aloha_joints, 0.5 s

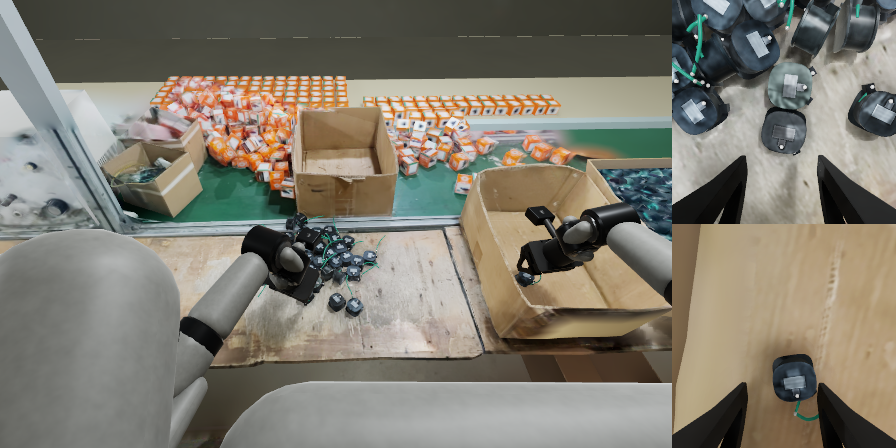R joints -18 44 -16 -77 32 52 -17, 533 -391 74, 35 7 -93, 17 -99 -1, 44. L joints -1 26 -21 -109 22 73 2, 478 141 60, 31 -14 -94, -42 -91 0, 44. Torso joints 693. Base. Camera 63 61 696, 70 0 -72, 0 -100 0
[-0.014, 0.459, -0.373, -1.900, 0.390, 1.268, 0.030, 0.49, -0.309, 0.766, -0.283, -1.345, 0.560, 0.913, -0.302, 0.49, 0.693, 0.000, 0.000, 0.000]

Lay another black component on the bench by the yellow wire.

[-0.014, 0.459, -0.373, -1.900, 0.390, 1.268, 0.030, 0.50, -0.264, 0.946, -0.237, -1.620, 0.746, 1.019, -0.226, 0.50, 0.693, 0.000, 0.000, 0.000]
